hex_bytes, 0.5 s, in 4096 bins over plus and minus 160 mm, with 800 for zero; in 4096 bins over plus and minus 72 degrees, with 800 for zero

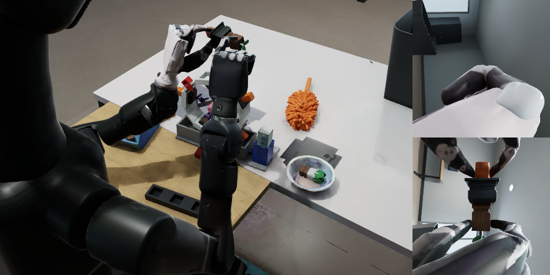R 58 423 790, 27 -22 94, -24 -96 -16, 23, tips -14 90 166, -12 130 173, -20 99 121, -39 101 117, -57 106 111. L 8 425 840, 94 -33 11, -32 -94 -14, 18, tips 8 103 163, 7 144 175, 24 114 117, 31 107 108, 55 106 110. Camera 834, -1 65 76, 100 2 0

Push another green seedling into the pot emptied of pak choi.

82080A7FE8057FD804FFF800800800800800800800800800800800800800800800802804801800800800FFF800800800800800800800800800800800800800800800
